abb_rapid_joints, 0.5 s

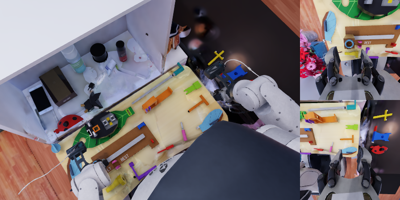R joints -142 -52 126 -142 -44 11 75, 251 -369 218, 43 0 -90, 0 -100 0, 46. L joints 104 -68 -65 -122 78 31 -85, 285 190 135, 27 0 -96, 1 -100 1, 64. Camera 131 39 1150, 25 -17 -95, -57 -82 0
T_ROB_R: MoveAbsJ [-141.9,-52.4,126.3,-141.6,-43.7,11.3,74.6], vmax, fine, tool0;
T_ROB_R: g_MoveTo 45.8;
T_ROB_L: MoveAbsJ [103.9,-68.4,-64.9,-121.7,78.3,30.6,-84.6], vmax, fine, tool0;
T_ROB_L: g_MoveTo 64.4;

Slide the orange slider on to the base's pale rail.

T_ROB_R: g_MoveTo 44.9;
T_ROB_L: MoveAbsJ [102.5,-67.5,-63.5,-119.0,76.9,31.8,-82.9], vmax, fine, tool0;
T_ROB_L: g_MoveTo 64.1;
